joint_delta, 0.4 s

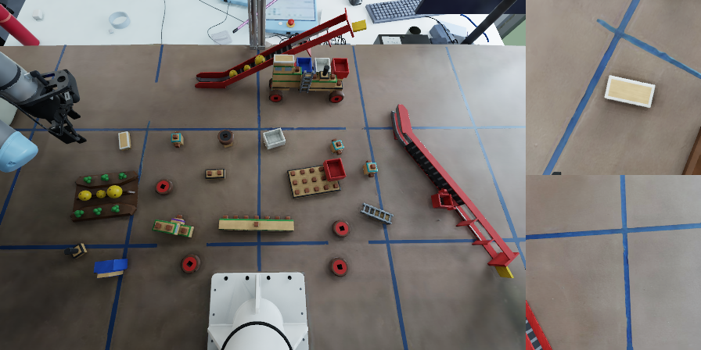R joints 91 -98 97 -89 139 2, 435 -814 213, 0 10 -100, -4 -99 -10, 88. L joints -60 -102 -91 -105 -128 26, 541 531 107, 0 1 -100, -92 -40 0, 88. Camera 184 -5 699, 32 -2 -95, -3 -100 1

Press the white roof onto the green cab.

L547451542475522540500
